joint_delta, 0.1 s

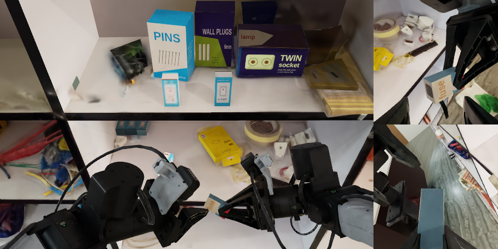R joints 19 81 41 -5 -65 -7, 241 -38 166, -1 95 -30, 82 -17 -55, 18. L joints -42 58 36 -5 11 5, 230 25 203, 51 -73 -44, -82 -58 1, 47. Camera -80 1 728, 70 7 -71, 7 -100 -3

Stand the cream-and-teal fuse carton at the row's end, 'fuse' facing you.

R483445456651506586482 L437504594397352255501
